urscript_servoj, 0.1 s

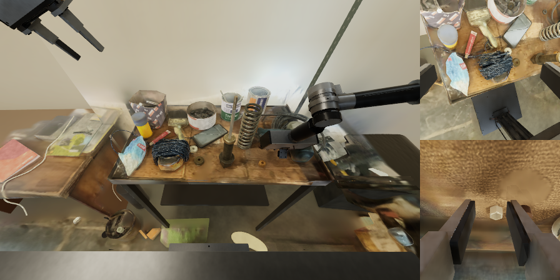R joints 25 62 -24 -114 78 68 -92, 523 -263 29, 44 0 -90, -1 100 -1, 23. L joints -82 56 51 -98 -155 71 -24, 523 290 390, 29 -35 -89, -24 -93 29, 82. Torso joints 552. Base. Head 0 48. Camera 144 -2 496, 67 0 -74, 0 -100 0
servoj([0.4438, 1.0801, -0.4248, -1.9947, 1.3691, 1.1849, -1.6079]) # right
rq_move(182) # right
servoj([-1.4362, 0.9773, 0.8951, -1.7124, -2.7079, 1.2345, -0.4261]) # left
rq_move(1) # left
set_torso([0.552])
set_base([0.000, 0.000, 0.0000])
set_head([-0.0001, 0.8380])

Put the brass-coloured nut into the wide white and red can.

servoj([0.4418, 1.0857, -0.4263, -1.9900, 1.3532, 1.1829, -1.5922]) # right
rq_move(186) # right
set_base([0.000, 0.000, -0.0005])
